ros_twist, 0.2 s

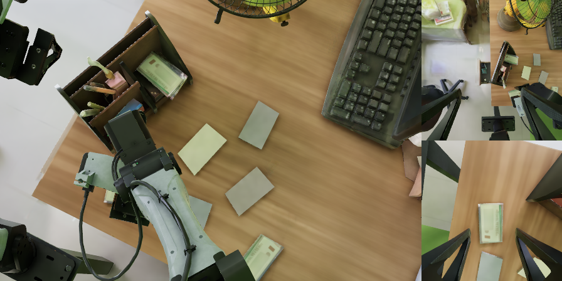R 187 103 37, -10 31 -94, 97 25 -2, 77. L 280 270 320, 48 -1 -88, -1 -100 1, 98. Camera 109 -93 947, 24 11 -97, 43 -90 0

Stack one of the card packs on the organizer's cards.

right_twist: {linear: {x: -0.019, y: -0.001, z: -0.045}, angular: {x: 0.00, y: 0.00, z: 0.00}}
right_gripper: {position: 0.077}
left_twist: {linear: {x: 0.000, y: 0.000, z: 0.000}, angular: {x: 0.00, y: 0.00, z: 0.00}}
left_gripper: {position: 0.098}
